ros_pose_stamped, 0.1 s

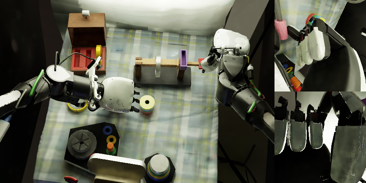R 558 -203 108, 33 65 -68, -89 45 0, 0, tips 43 84 63, 45 58 67, 27 75 4, 41 71 -10, 53 70 -27. L 441 47 13, 2 0 -100, 5 -100 0, 14, tips 20 -91 79, 20 -50 80, 19 -74 17, 37 -73 8, 51 -74 -6. Camera 11 -50 1016, 43 4 -90, 8 -100 0
right_pose: {position: {x: 0.5577, y: -0.2031, z: 0.1076}, orientation: {x: -0.481, y: 0.781, z: 0.208, w: 0.340}}
right_gripper: {position: 0.0000}
right_thumb: {thumb_x: 0.0429, thumb_y: 0.0840, thumb_z: 0.0626}
right_index: {index_x: 0.0451, index_y: 0.0585, index_z: 0.0670}
right_middle: {middle_x: 0.0268, middle_y: 0.0747, middle_z: 0.0042}
right_ring: {ring_x: 0.0414, ring_y: 0.0712, ring_z: -0.0103}
right_little: {little_x: 0.0527, little_y: 0.0695, little_z: -0.0268}
left_pose: {position: {x: 0.4411, y: 0.0473, z: 0.0131}, orientation: {x: -1.000, y: -0.024, z: -0.009, w: 0.000}}
left_gripper: {position: 0.0140}
left_thumb: {thumb_x: 0.0201, thumb_y: -0.0908, thumb_z: 0.0795}
left_index: {index_x: 0.0195, index_y: -0.0497, index_z: 0.0803}
left_middle: {middle_x: 0.0192, middle_y: -0.0736, middle_z: 0.0173}
left_ring: {ring_x: 0.0368, ring_y: -0.0734, ring_z: 0.0081}
left_little: {little_x: 0.0512, little_y: -0.0745, little_z: -0.0061}

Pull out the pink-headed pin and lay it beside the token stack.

right_pose: {position: {x: 0.5576, y: -0.2034, z: 0.1075}, orientation: {x: -0.481, y: 0.781, z: 0.207, w: 0.339}}
right_thumb: {thumb_x: 0.0429, thumb_y: 0.0841, thumb_z: 0.0626}
right_index: {index_x: 0.0451, index_y: 0.0586, index_z: 0.0669}
left_pose: {position: {x: 0.4408, y: 0.0474, z: 0.0130}, orientation: {x: -1.000, y: -0.024, z: -0.005, w: 0.003}}
left_gripper: {position: 0.0298}
